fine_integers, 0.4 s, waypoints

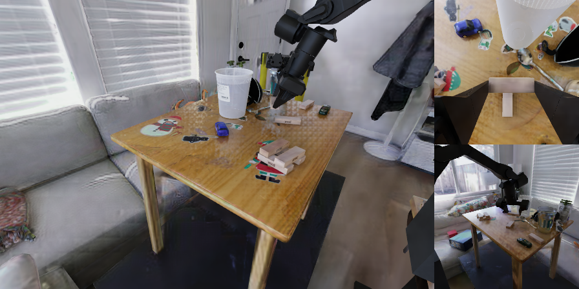R 486 -67 67, 36 13 -92, 38 -93 1, 72. Camera 306 515 264, 48 -71 -52, -83 -56 0
48583,-6709,6683,-29623,-5836,-6028,7235

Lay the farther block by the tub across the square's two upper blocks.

46043,1519,6744,-27758,-10313,-5682,6584
